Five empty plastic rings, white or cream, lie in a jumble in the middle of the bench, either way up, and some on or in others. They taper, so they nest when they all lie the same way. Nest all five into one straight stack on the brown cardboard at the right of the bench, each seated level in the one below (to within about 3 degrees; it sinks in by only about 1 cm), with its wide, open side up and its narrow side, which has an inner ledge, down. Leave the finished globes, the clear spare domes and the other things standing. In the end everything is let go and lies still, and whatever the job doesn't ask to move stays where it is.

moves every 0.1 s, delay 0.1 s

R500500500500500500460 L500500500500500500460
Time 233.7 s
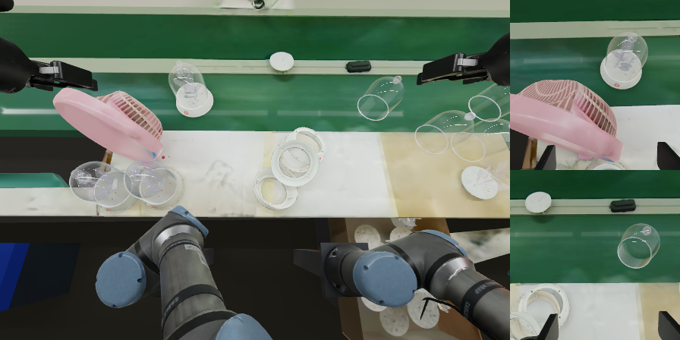C571 R589582326500587550600499501088 L408587325502588547600499498088

R500500500500500500460 L500500500500500500460
R500500500500500500460 L500500500500500500460
hold
R500500500500500500460 L500500500500500500462
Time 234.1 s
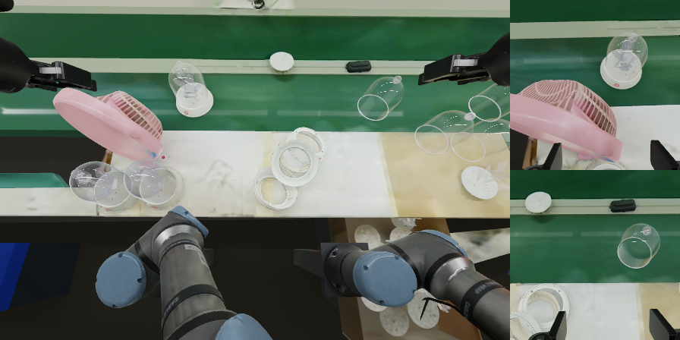C571 R589582326500587550600499501068 L408587325502588547600499498071

R500500500500500500472 L500500500500500500478
R500500500500500500484 L500500500500500500493
R500500500500500500484 L500500500500500500492
R500500500500500500493
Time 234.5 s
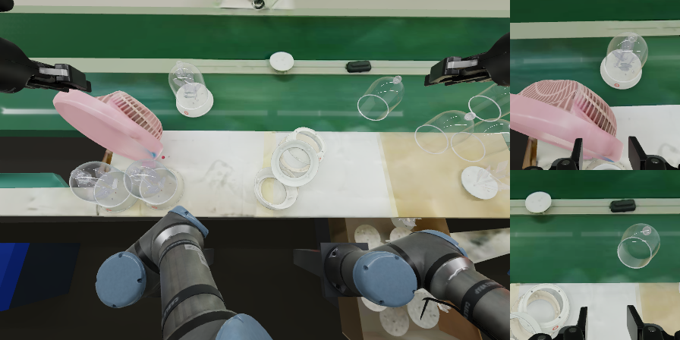C571 R589582326500587550600499501036 L408587325502588547600499498042

hold
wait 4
R493508501499498500500
R476532504497494499500
R451566505494488498500
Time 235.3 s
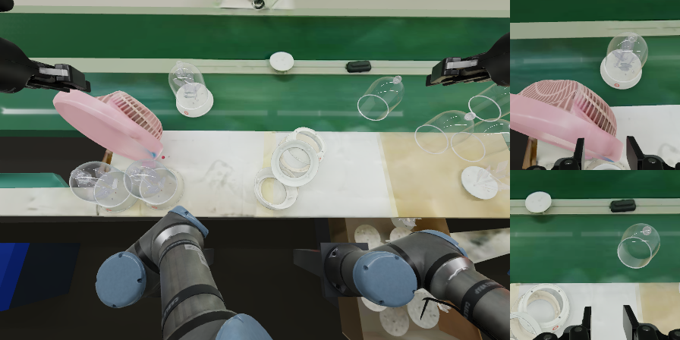C571 R588583326500587549600499501032 L408587325502588547600499498041

R426603501492482496500
R436591499493484496500
R425612488492481495500
R445584488494485496500
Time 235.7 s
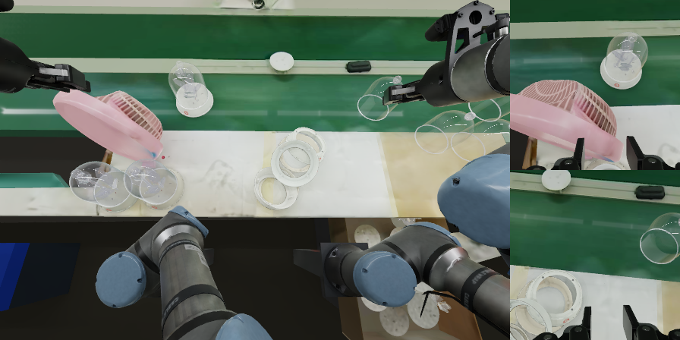C571 R573604327496590544599497515032 L408587325502588547600499498041

R439602477493482495500
R440610468493480493500
R453590471494484494500
R459588468495484494500
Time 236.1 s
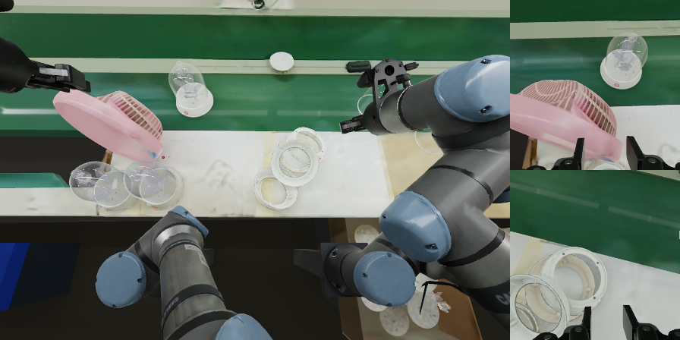C571 R560625323494592538596494527032 L408587325502588547600499498041

R471569472496488495500
R481549480497491497500
R488531487498495498500
R494516493499497499500
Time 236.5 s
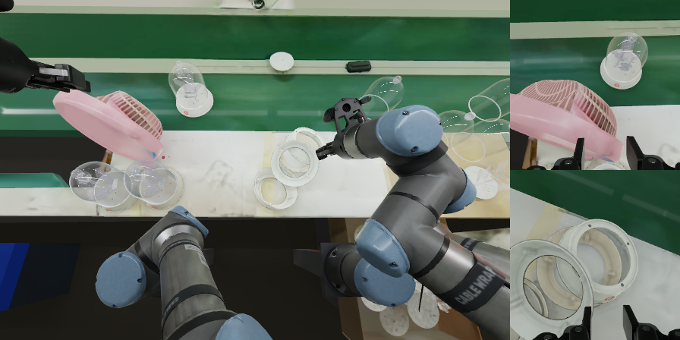C571 R551644316494594534592492539032 L408587325502588547600499498041

R497508496
R499504498
R499502499
hold
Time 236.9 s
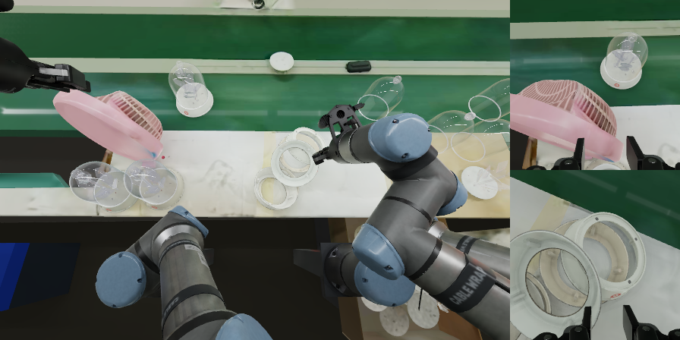C571 R551646315494594533591491540032 L408587325502588547600499498041

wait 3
R498508504
R494529511
R493549517
R494554517
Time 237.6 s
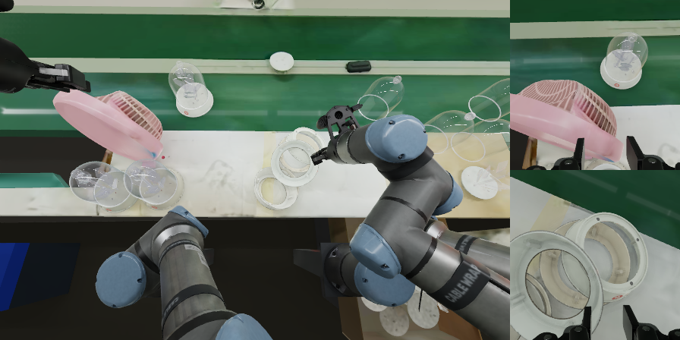C571 R550649316494594534591491540032 L408587325502588547600499498041

R496544513
R498530508
R499517504
R500508502
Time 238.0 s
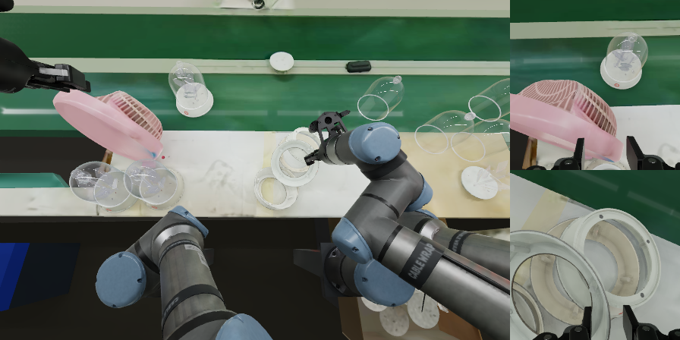C571 R549659319494594534591491540032 L408587325502588547600499498041

R500504500
hold
hold
hold
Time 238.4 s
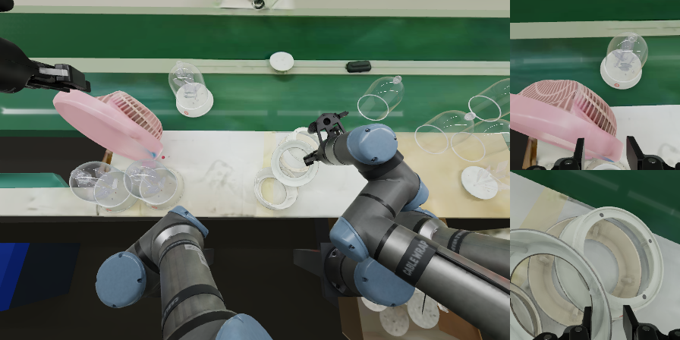C571 R549660319494594534591491540032 L408587325502588547600499498041

hold
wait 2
R500499500500500500469
R500499500500500500469
R500499500500500500469
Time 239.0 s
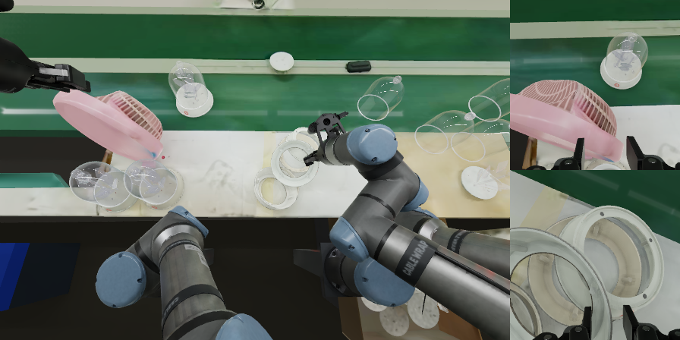C571 R549660319494594533591491540032 L408587325502588547600499498041

hold
R500499501501500500482
hold
hold
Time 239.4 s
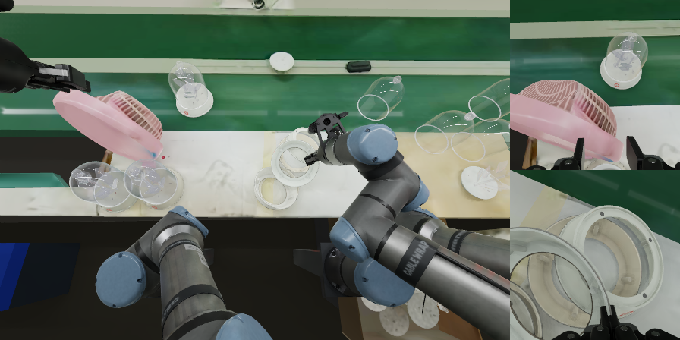C571 R549660319494594533591491540003 L408587325502588547600499498041

hold
hold
R499494501
R497476503
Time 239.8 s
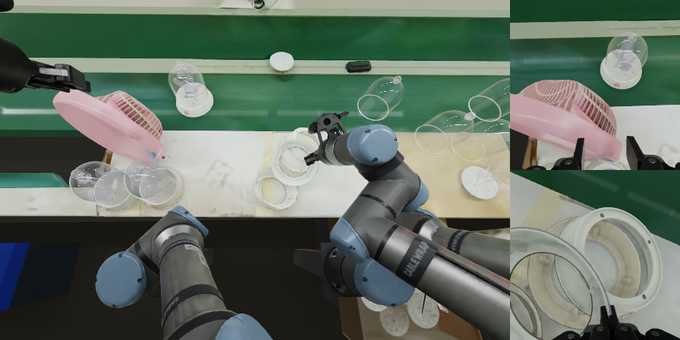C571 R549660320494594534591491540003 L408587325502588547600499498041

R496452503
R497429502
R500418499
R503426497
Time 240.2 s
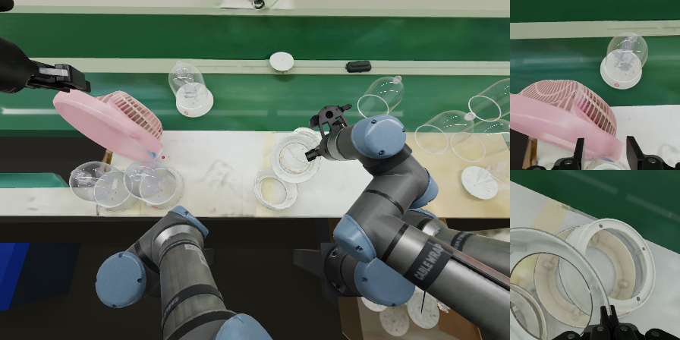C571 R548651320494594534591491540003 L408587325502588547600499498041

R504446496
R504466497
R502482498
R501491499
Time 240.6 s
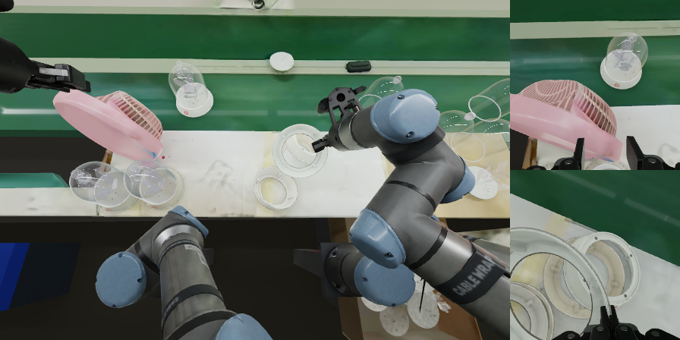C571 R548636320494594534591491540003 L408587325502588547600499498041

R501495499
R501497499
R500499499
R500500500
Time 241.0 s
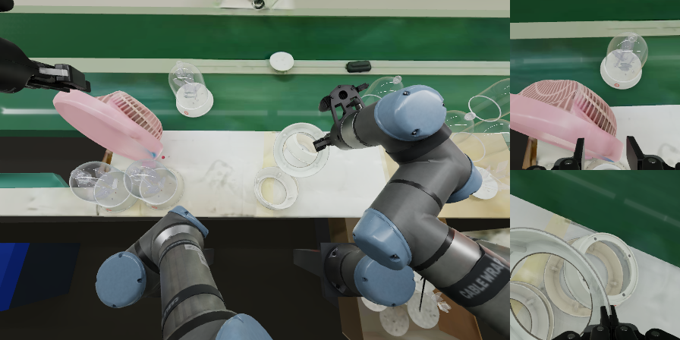C571 R549635319494594534591491540003 L408587325502588547600499498041

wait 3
R502501501499501501498
R508503503499504501498
R518507506498509502498
R531511509497515503498
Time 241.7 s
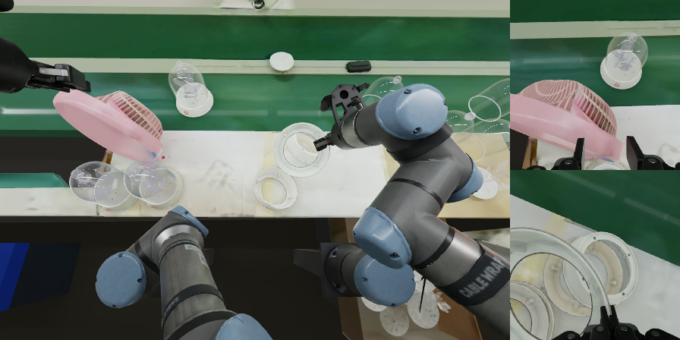C571 R549635320494594534592492539003 L408587325502588547600499498041

R545517512496522504498
R559522513495529506498
R573526512494535507498
R585530509493541509498
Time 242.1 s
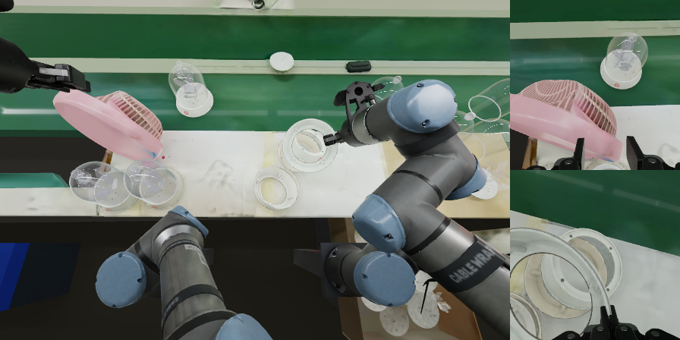C571 R559638322497595532597496524003 L408587325502588547600499498041

R596533504493545510498
R605536497493549511498
R611538489494552512498
R616539479495554513498
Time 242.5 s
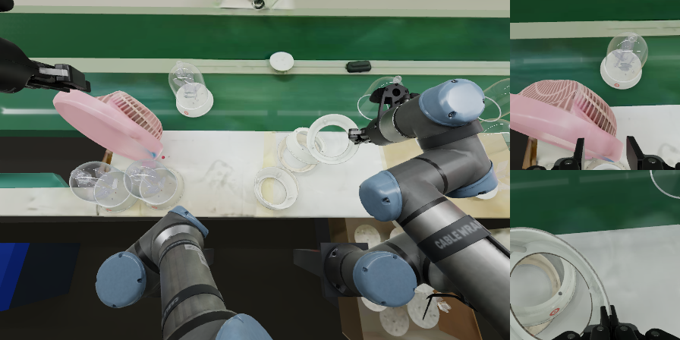C571 R581646324500596527599504488003 L408587325502588547600499498041

R617540469496556514498
R616540459497557514498
R612539449497557515498
R606538440498556515498
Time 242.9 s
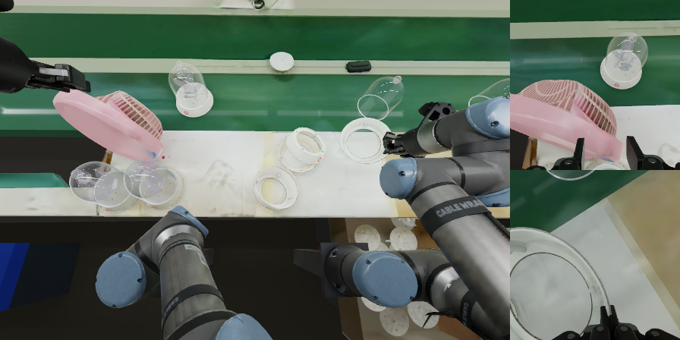C571 R612656317500597523579514440003 L408587325502588547600499498041

R599536434499554514498
R589534430501552514498
R578531428501548512498
R567528430502544511498
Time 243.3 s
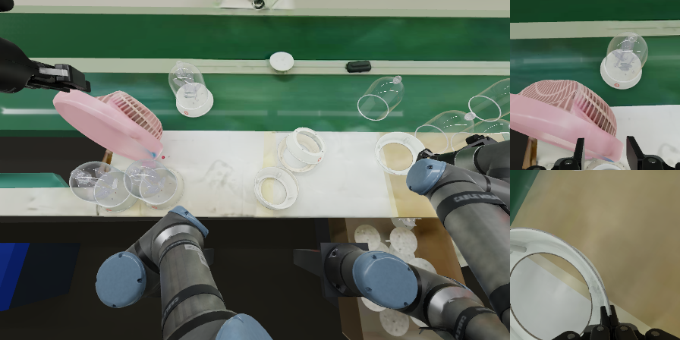C571 R633664304499597522548520415003 L408587325502588547600499498041

R555525434502539510498
R544521441502534509498
R534517451502527507498
R523512464502520505498
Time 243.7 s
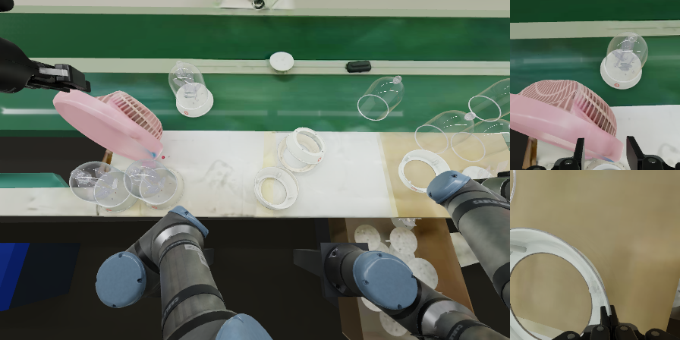C571 R649670287498597525512525404003 L408587325502588547600499498041

R514508477501513503498
R507505486501507502498
R503503493500504501498
R501502496
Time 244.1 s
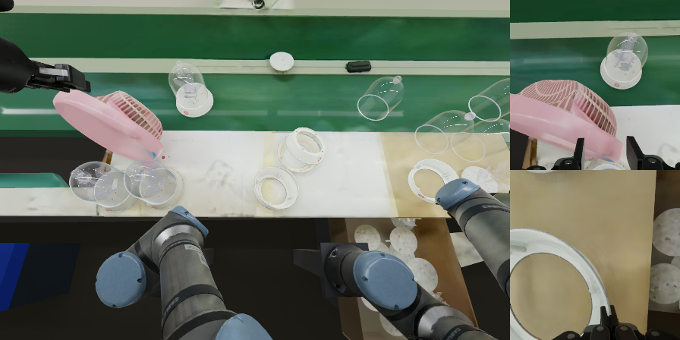C571 R652672281498597526501526403003 L408587325502588547600499498041

R500501498
hold
hold
R500510500
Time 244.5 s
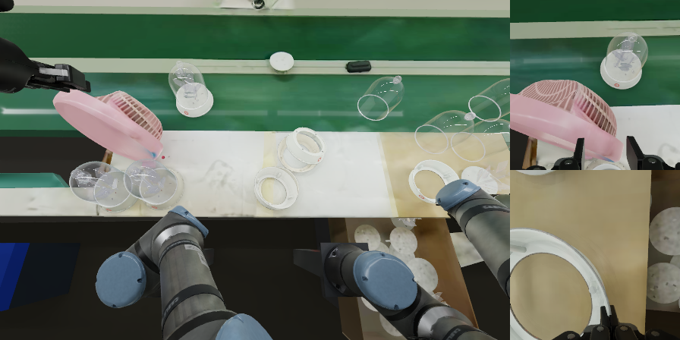C571 R652672281498597526500526403003 L408587325502588547600499498041

R500527500498500501498
R500535501497500501498
R500531501
R500522501
R500513501
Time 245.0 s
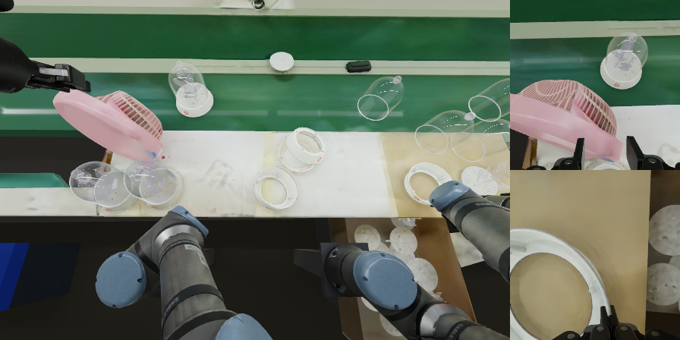C571 R652679281497597524500524403003 L408587325502588547600499498041

R500506501
R500502500
hold
hold
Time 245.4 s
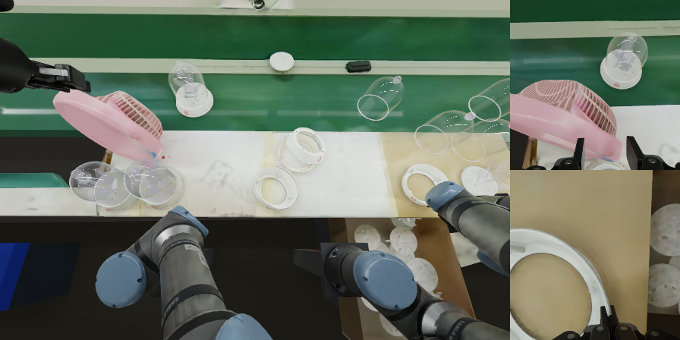C571 R652682281497597523500523403003 L408587325502588547600499498041

R500498500
R500498500
R500498500
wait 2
R500499501500500500529
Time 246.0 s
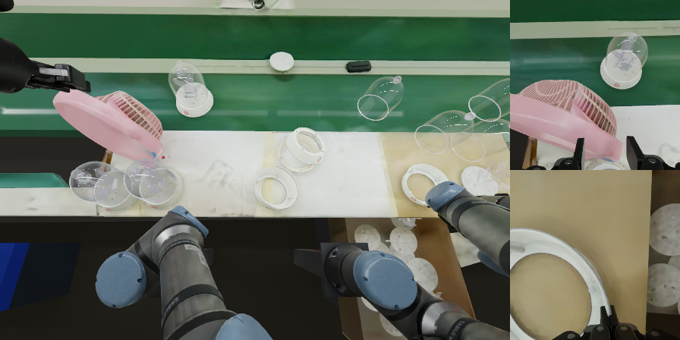C571 R652681281497597523500523403003 L408587325502588547600499498041

R500499501500500500529
R500500500500500500529
R500500500500500500529
R500495499500500500517
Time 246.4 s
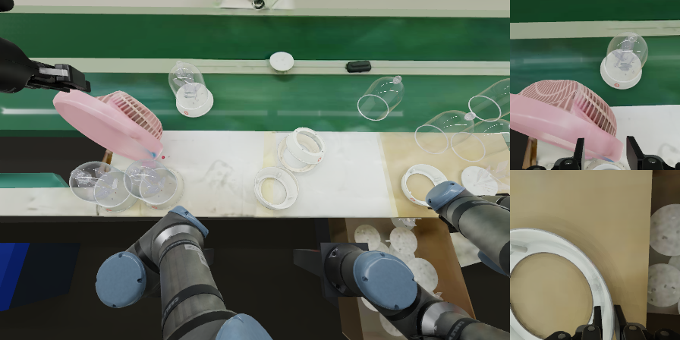C571 R652681281497597523500523403023 L408587325502588547600499498041

R500489498
R500484496
R501481495
R501479494
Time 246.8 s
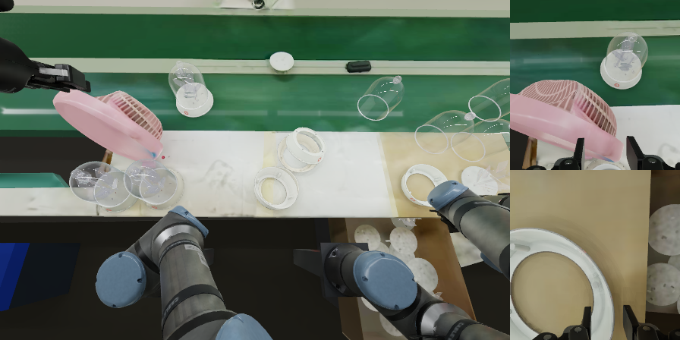C571 R652679280497597523500523403032 L408587325502588547600499498041

R501478494
R501478494
R501478494
R500483495
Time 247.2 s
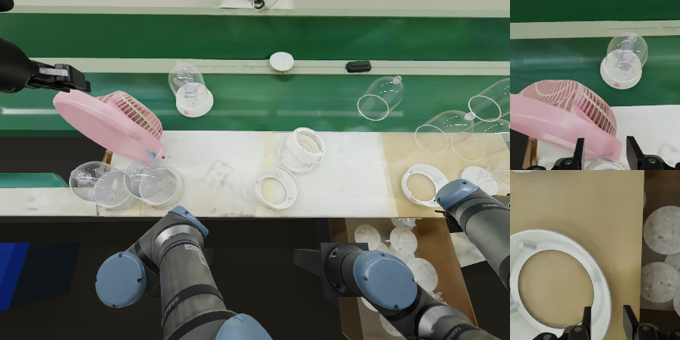C571 R653673279497597523500523403032 L408587325502588547600499498041

R500489497
R500494498
R500497499
hold
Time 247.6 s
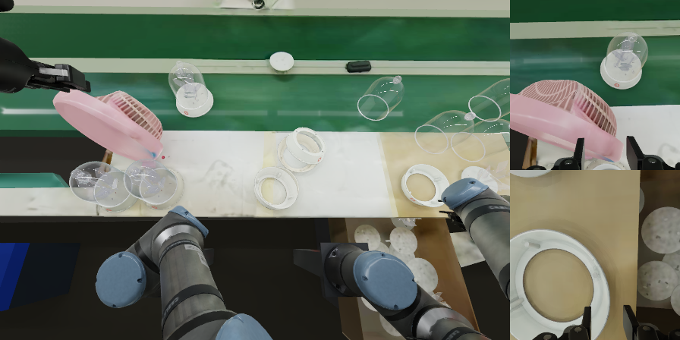C571 R653670278497597523500523403032 L408587325502588547600499498041

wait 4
R499500502
R495499509500497500500
R489498519500494501500
R481497532499490501500
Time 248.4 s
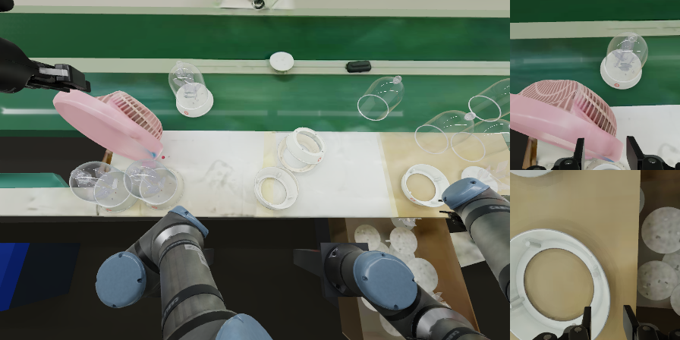C571 R652670279497597523501523403032 L408587325502588547600499498041

R471496545499486502500
R460495557498482503500
R448494567497478503500
R435493574496474503500
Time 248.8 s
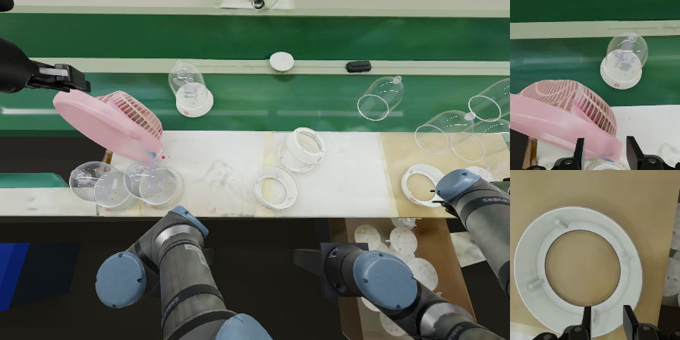C571 R646669289493597522511523403032 L408587325502588547600499498041

R421491579496471503500
R406490580495468503500
R392489577495465503500
R412492557496473503500
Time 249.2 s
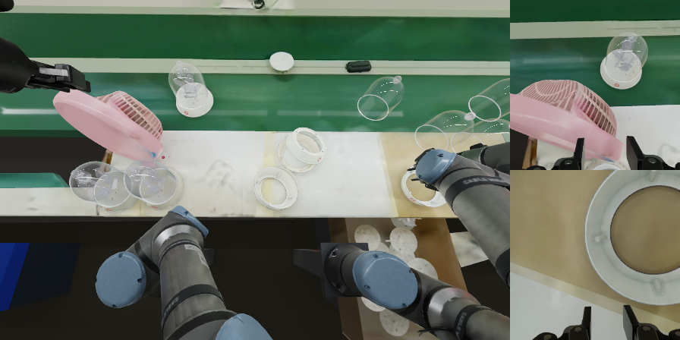C571 R626667310486598515536520409032 L408587325502588547600499498041

R402491552495472502500
R392490546495470502500
R374488541494466501500
R397491530495473501500
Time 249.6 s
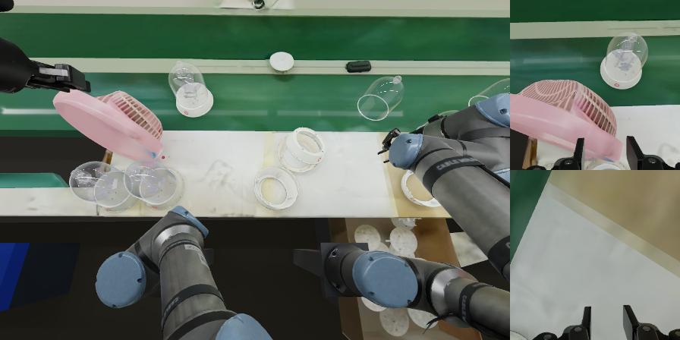C571 R605664321481598509554518418032 L408587325502588547600499498041

R386490522495471500500
R379489512494469500500
R365488503494466499500
R391490498495473499500
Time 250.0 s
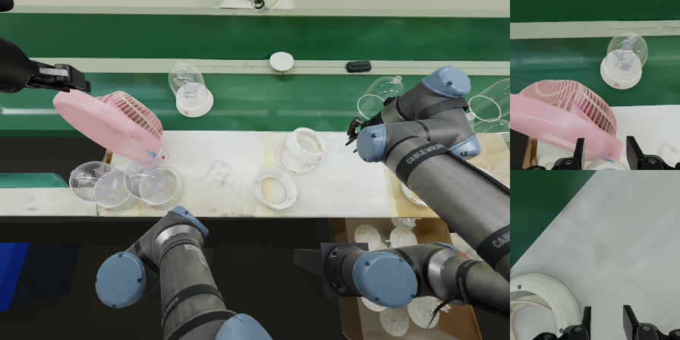C571 R574661328480598498575514436032 L408587325502588547600499498041

R386490488495471499500
R385489478495471498500
R378488467495469498500
R404491471496475498500
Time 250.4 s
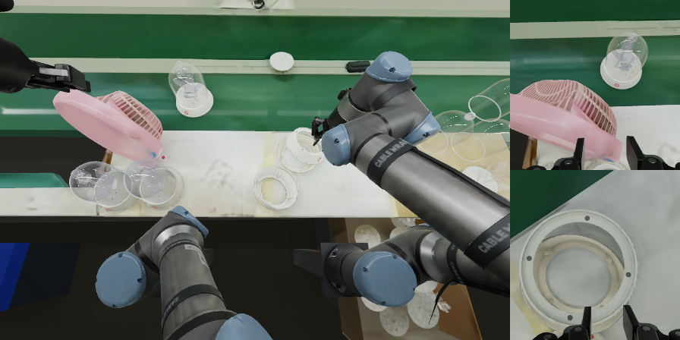C571 R546659326482598489589511456032 L408587325502588547600499498041

R405490463496475498500
R410491456496475498500
R410490449496475497500
R413490445496475497500
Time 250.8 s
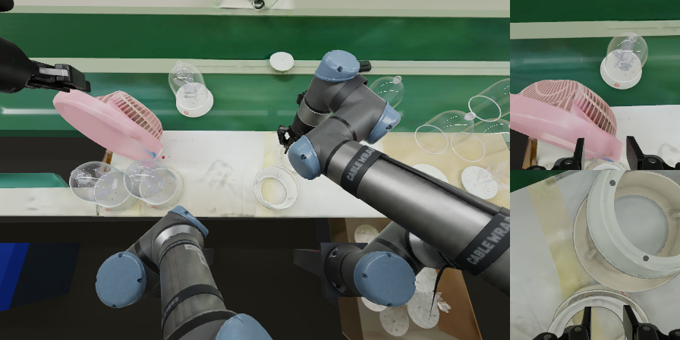C571 R525656318486598484596509473032 L408587325502588547600499498041

R422491445497477497500
R435492449497480497500
R449494456498483498500
R464496467499488498500
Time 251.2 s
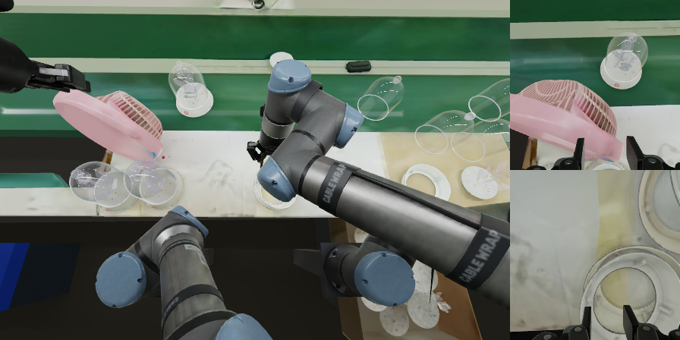C571 R504654304493597479600506494032 L408587325502588547600499498041

R477498478499492499500
R487499487499496499500
R493500493
R497500496
